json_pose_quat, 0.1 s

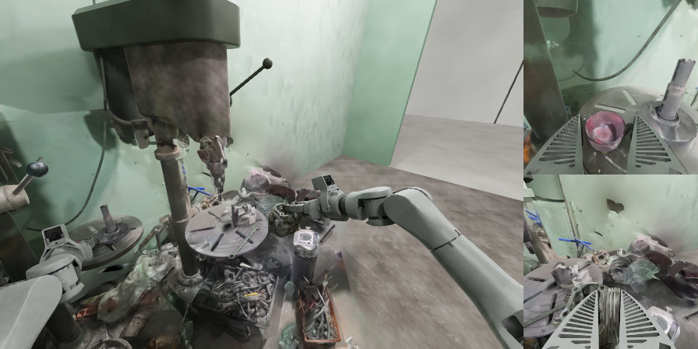R 700 -98 106, 73 47 -50, 51 -86 -6, 34. L 558 639 30, 68 60 -41, 66 -75 0, 87. Base. Camera 29 25 546, 91 -1 -42, 0 -100 1
{"right": {"position": [0.700, -0.098, 0.106], "rotation": [0.160, -0.838, -0.215, -0.476], "gripper": 0.034}, "left": {"position": [0.558, 0.639, 0.030], "rotation": [0.190, -0.787, -0.298, -0.506], "gripper": 0.087}, "base": [0.000, 0.000, 0.000]}

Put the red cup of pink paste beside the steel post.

{"right": {"position": [0.700, -0.098, 0.107], "rotation": [0.161, -0.838, -0.216, -0.475], "gripper": 0.000}, "left": {"position": [0.550, 0.633, 0.036], "gripper": 0.088}}
